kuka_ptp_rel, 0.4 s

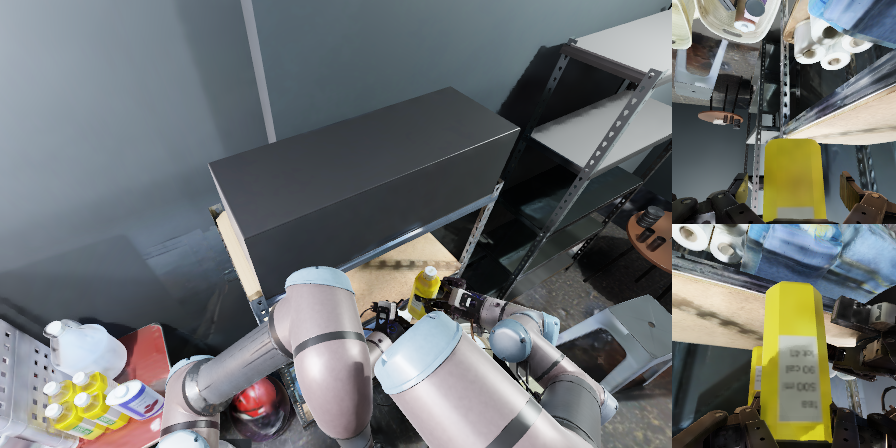R joints 35 -107 150 -99 -27 -126, 406 -237 158, 59 72 -37, -77 63 0, 56. L joints 10 -43 128 -242 -56 -13, 383 -223 82, 69 -65 -31, 69 73 0, 87. Camera -80 -4 989, 66 1 -75, -1 -100 -2

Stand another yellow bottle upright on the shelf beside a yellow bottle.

R: PTP_REL {A1 3.58, A2 2.73, A3 1.33, A4 -13.22, A5 2.46, A6 10.09}
R: GRIP(15.6)
L: PTP_REL {A1 -1.51, A2 -0.13, A3 2.47, A4 -1.90, A5 1.39, A6 -0.75}
L: GRIP(87.4)
